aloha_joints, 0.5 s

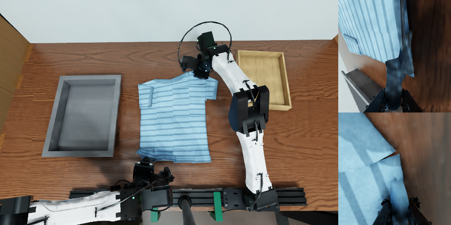R joints 17 150 132 -52 -6 -64, 558 -75 29, 31 19 -93, 94 -19 27, 11. L joints -84 52 20 -50 -47 20, 136 143 80, 74 1 -67, -66 17 -73, 11. Camera 64 35 799, 35 3 -94, 1 -100 -3
[-1.467, 0.913, 0.343, -0.879, -0.824, 0.347, 0.13, 0.299, 2.614, 2.303, -0.899, -0.097, -1.125, 0.13]

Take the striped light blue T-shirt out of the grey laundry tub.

[-1.467, 0.913, 0.343, -0.879, -0.823, 0.345, 0.00, 0.301, 2.613, 2.308, -0.898, -0.089, -1.122, 0.00]
